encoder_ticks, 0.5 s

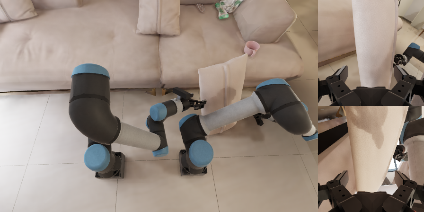R joints -260 -31 74 -25 -66 13, 303 -609 206, 25 93 27, -93 15 33, 85. L joints -263 -76 135 -215 -69 -34, 288 -274 354, 46 -80 -38, -71 -59 39, 85. Camera -171 -48 1140, 47 -1 -88, -4 -100 -1
-906,1690,2889,1758,1298,2192,85,-942,1186,3584,-398,1257,1659,85

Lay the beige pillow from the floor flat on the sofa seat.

-906,1703,2893,1763,1312,2204,85,-947,1210,3575,-426,1263,1664,85
